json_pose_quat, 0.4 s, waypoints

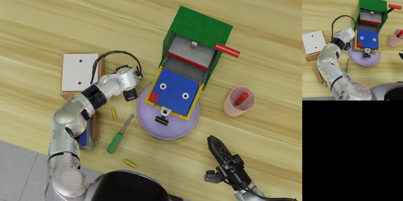R 226 -131 182, 63 77 0, 0 0 -100, 28. L 369 172 38, 34 25 -91, 60 -80 0, 22. Camera 73 -18 978, 25 8 -97, 31 -95 0
{"right": {"position": [0.226, -0.131, 0.182], "rotation": [0.667, -0.665, 0.239, -0.236], "gripper": 0.028}, "left": {"position": [0.369, 0.172, 0.038], "rotation": [0.068, -0.925, -0.311, -0.206], "gripper": 0.022}}

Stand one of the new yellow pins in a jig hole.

{"right": {"position": [0.226, -0.131, 0.183], "gripper": 0.030}, "left": {"position": [0.275, 0.152, 0.057], "rotation": [0.094, -0.930, -0.322, -0.149]}}
